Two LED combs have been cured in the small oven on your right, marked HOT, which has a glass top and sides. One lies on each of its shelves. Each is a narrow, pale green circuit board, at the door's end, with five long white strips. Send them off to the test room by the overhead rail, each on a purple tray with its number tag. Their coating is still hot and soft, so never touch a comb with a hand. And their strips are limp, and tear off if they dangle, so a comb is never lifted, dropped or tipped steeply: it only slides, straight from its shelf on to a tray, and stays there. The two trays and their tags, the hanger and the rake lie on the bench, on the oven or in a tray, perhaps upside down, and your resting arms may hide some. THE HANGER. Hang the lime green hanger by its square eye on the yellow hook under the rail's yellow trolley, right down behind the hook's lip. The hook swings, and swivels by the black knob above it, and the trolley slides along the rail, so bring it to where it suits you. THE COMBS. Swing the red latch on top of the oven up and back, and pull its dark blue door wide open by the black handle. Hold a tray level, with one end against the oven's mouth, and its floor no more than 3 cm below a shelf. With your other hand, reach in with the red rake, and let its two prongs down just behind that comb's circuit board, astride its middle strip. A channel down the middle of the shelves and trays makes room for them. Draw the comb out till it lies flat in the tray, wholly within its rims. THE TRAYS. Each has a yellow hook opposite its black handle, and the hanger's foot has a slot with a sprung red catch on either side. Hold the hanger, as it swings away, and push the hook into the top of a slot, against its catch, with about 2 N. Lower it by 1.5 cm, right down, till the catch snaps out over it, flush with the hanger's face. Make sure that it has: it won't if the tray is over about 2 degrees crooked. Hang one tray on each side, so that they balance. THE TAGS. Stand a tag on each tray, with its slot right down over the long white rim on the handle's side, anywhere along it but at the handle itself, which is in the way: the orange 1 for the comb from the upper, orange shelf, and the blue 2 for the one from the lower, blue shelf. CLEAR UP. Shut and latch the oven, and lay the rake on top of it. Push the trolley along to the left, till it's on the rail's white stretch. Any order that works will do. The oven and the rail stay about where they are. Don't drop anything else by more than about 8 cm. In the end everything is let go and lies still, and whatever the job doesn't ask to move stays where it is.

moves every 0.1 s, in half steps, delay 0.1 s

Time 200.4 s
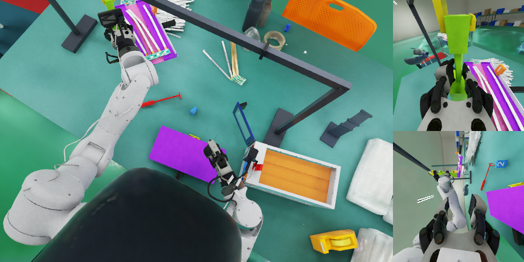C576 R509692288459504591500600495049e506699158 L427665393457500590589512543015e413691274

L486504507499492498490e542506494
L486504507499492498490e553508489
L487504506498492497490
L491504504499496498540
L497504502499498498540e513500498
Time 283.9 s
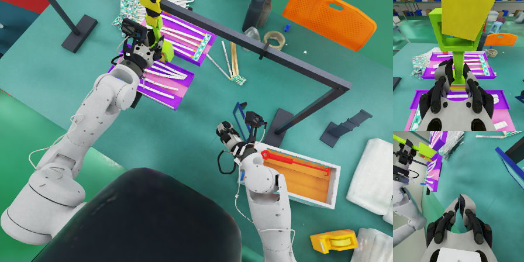C576 R520695306457544578568573496000e562691183 L466666376545517588589500454019e387686267

R532506513495486474500 L434510534
R531502515496490479500 L435510533
R533504514495490477500 L435510533497496502490
R533506514494486473500 L434510534e491496497
R533504514495490477500 L435510533e492498495
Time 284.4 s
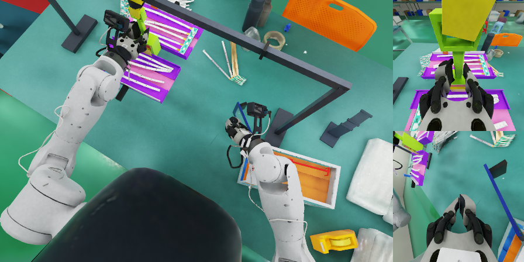C576 R528697309459557571582557502000e569684190 L453666383545518587589500454019e383684266

R533502514495490477500e512480530 L435510533
R535506513494486473500e510478534 L434510534
R527500516496488479500 L437510532
R529502515496490479500 L434510531
R533504514494488476500 L434510531
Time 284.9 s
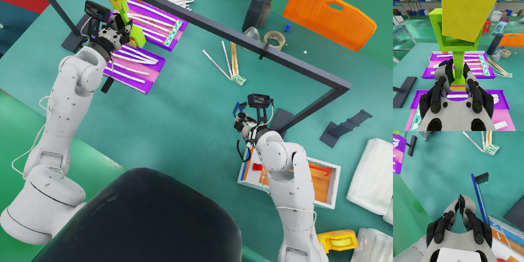C576 R535697312465568565591539509000e573677198 L440666390545518587589499454019e380682267

R529504512496490479500 L436510530
R533502517495488474500 L449510524
R540508517492484469500 L462510518
R546502523493482467500 L472510511497498502536
R546502520491482465500 L483510504497498502536
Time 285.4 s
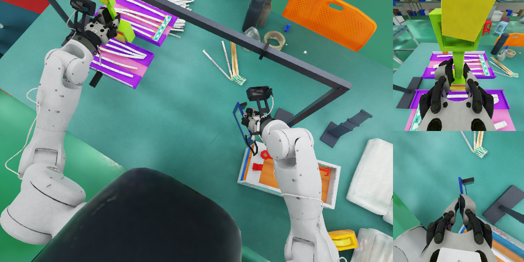C576 R545699316475579556597516520000e575670205 L430666396544518588590500455025e378680268

R541524519492484469500 L494512499497500502530
R535546518494488473500 L496514498497500502510
R499556503495492484500 L496514498
R464550492497494495500 L496516498
R439532483497492499500 L497514499
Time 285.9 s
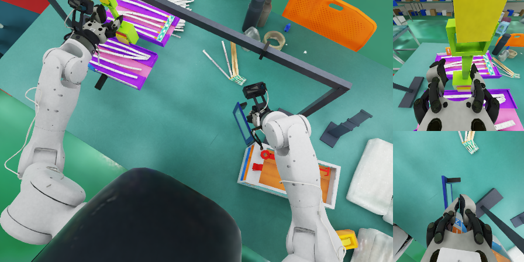C576 R549707318485585551596499529000e575667210 L429666395544518588590500456054e378680268

R427516476496490501500 L497510499
R446506483496492501500 L500504500
R447506477496492501500
R442504466494490499500
R450506471496490498500
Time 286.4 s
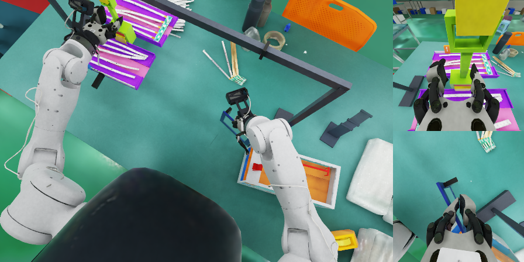C576 R535708313482586547593500536000e573669211 L429667396543519588590500456054e378680268

R455506465497492499500
R452506452494490499500
R462508460494490499500
R469506456496492498500
R471506440496490498500e518494476
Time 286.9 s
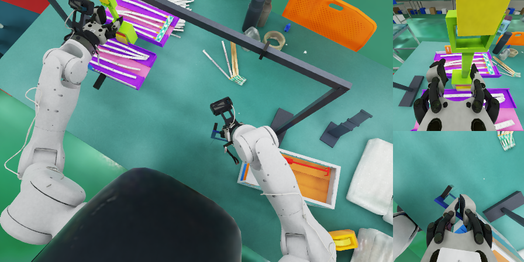C576 R525708304480587544591499542000e574670208 L429667396543519588590500456054e378680268

R474506450497490499500e518490481
R488504448496492498500
R489502436496492498500
R489506447494494499500
R500508445494494499500
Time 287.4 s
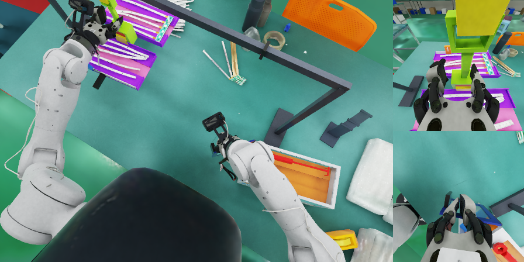C576 R520708291477589540587500549000e578669201 L429667396543519588590500456054e378680268

R506504432496492498500
R507506445496494498500
R516506447496494498500
R523504437496492498500e529474445
R520504451e527474456
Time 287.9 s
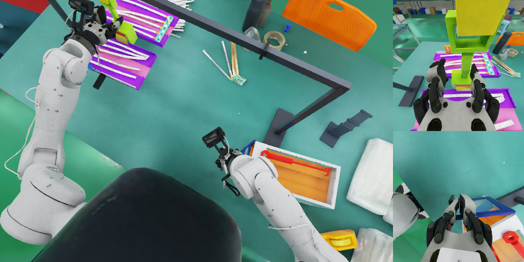C576 R522708277476590537583500555000e582667192 L429667396543519588590500456054e378680268

R527504461496496498500
R525502462
R524504468499498498500
R519504474
R518504476497498499500
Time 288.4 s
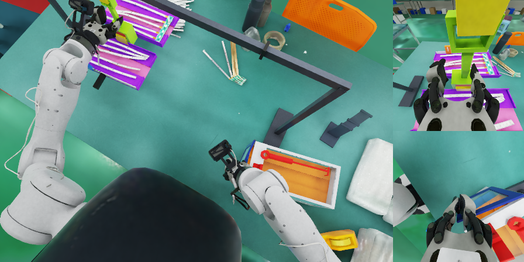C576 R527709269476590535582500558000e586663183 L429667396543519588590500456054e378680268

R517502479
R513502487497498499500
R510502489
R510504489
R511502488
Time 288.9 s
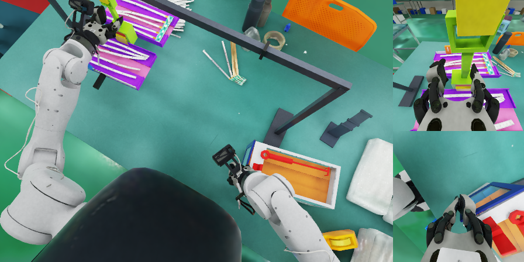C576 R530709265475591534581500559000e587661179 L429667396543519588590500456054e378680268

R508502487499498498500
R510502489
R510504489
R509504492
R509506492e504488495
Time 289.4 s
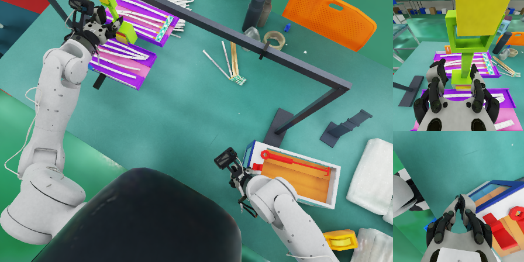C576 R531708264475591534580500560000e588660176 L429667396543519588590500456054e378680268

R508506495e505490497
R508508495
R508508495
R508508495
R508508495
R508508495
R508508495
R508508495
R508508495
R508508495
R508508495
R508508495
R512478492 L489496476
R514448493 L478490455
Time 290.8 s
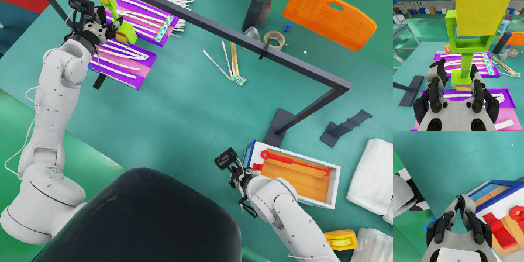C576 R531707262475591533580501560000e589658176 L428667394544519588590500456054e377680266

R517426501 L471488445
R506448506 L481494464
R525458505504492502500 L478490469
R542456499503486505500 L469484463
R563448505507490503500 L460478457
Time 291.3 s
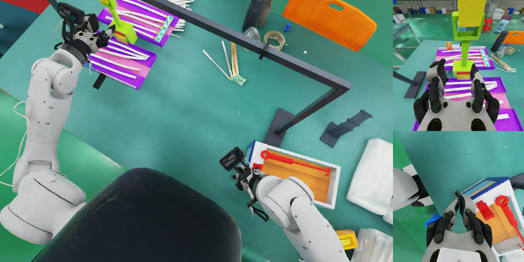C576 R537694262472591532576501565000e590653174 L422664384544519588590500456054e374681258

R543466503506496501500 L473486473
R547482505505490504500 L469482477500500500525
R558488505508478509500 L458474475500502500525
R578490509508480509500 L446468473500500500516
R574510507507482507500 L467482483
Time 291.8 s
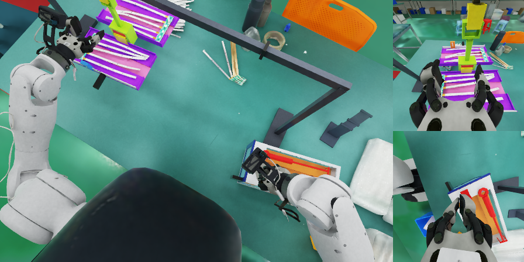C576 R551689263463587532565500576000e591649168 L412658377544520587589499455079e372680252

R568526508508482509500 L490494495
R543524503502490506500
R508524505
R475528509
R457516511
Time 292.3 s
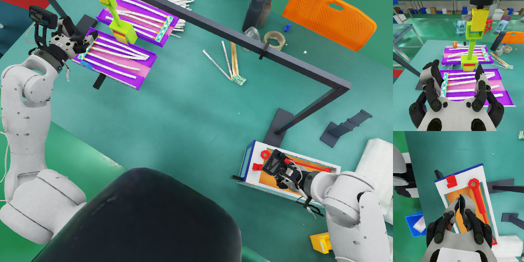C576 R559694265458585532560499580000e591650167 L411657376544520588590500455079e371680251

R448498512
R446492516
R443494516
R447504513
R453510512
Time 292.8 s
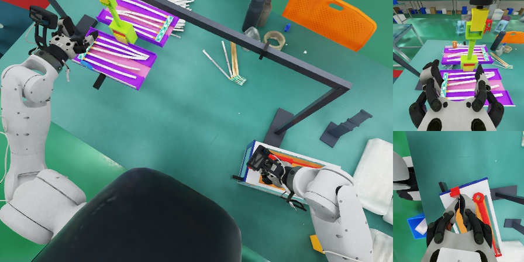C576 R548695268458585531560500580000e590653172 L411658376544520588589500455079e371680251

R465510509
R471512507
R476516506
R476516504
R479514501
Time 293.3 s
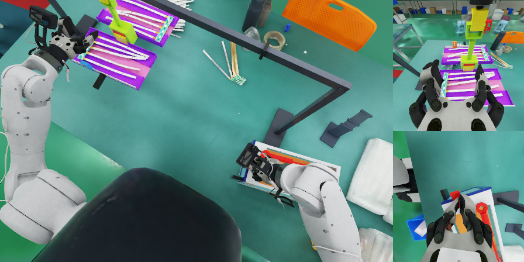C576 R542698270458585531559500580000e590655175 L411658376544520588589500455079e371680251

R484508501
R488510500
R488512500
R488514500
R488512500
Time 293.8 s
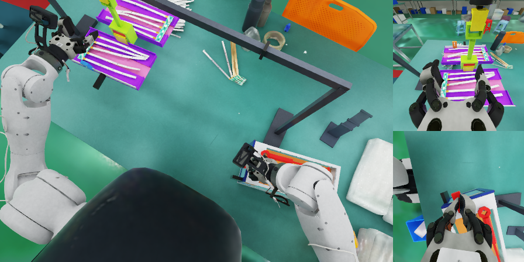C576 R541700270458585531559500581000e589657176 L411658376544520588589500455079e371680251

R490510499
R493506500
R494506499
R496506498e503494498
R496506498e503492498
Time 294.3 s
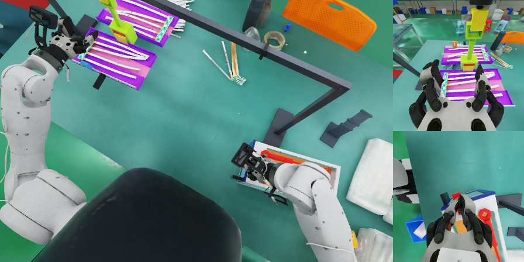C576 R540701271457585532559499581000e589657176 L411658376544520588589500455079e371680251

R498506497
R498506497
R498506497
R498506497
R498506497
R498506497
R498506497
R498506497
R498506497
R498466497
R498426497
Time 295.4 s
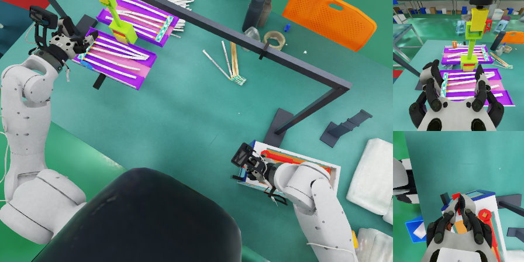C576 R540700270457585530559502581000e590655177 L411658376544520588589500455079e371680251

R499396506504500499540
R500394507504500499540
R499434506504498499540e501496516
R499474506504498499540e498508508
R496500501501500502538
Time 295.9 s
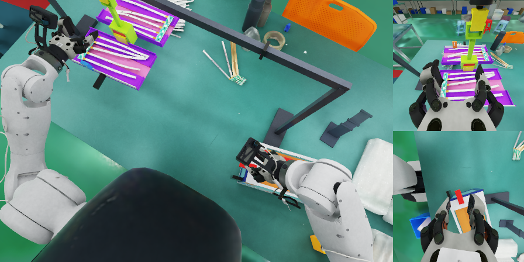C576 R540681270457585532559500581056e591651179 L411658376544520588589500455079e371680251

R496500501500500500524
R496498501500500500509
R496498501
hold
hold
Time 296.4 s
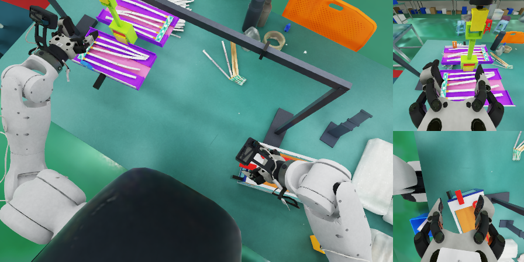C576 R540681270458585532559500581080e591652179 L411658376544520588589500455079e371680251

hold
hold
hold
hold
hold
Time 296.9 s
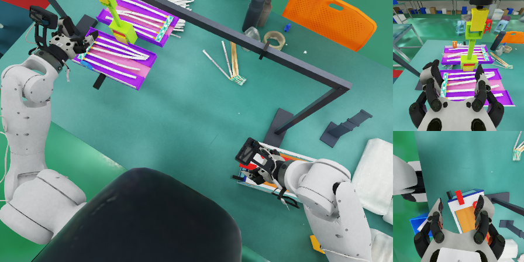C576 R540681270458585532559500581080e591652180 L411658376544520588589500455079e371680251

hold
hold
hold
hold
hold
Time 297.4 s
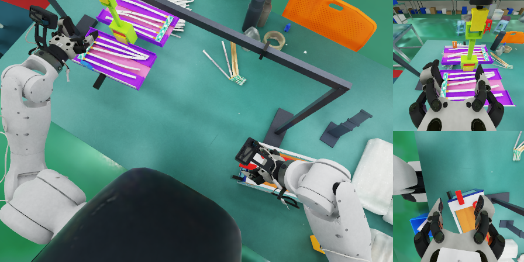C576 R540681270458585532559500581080e591652180 L411658376544520588589500455079e371680251

done
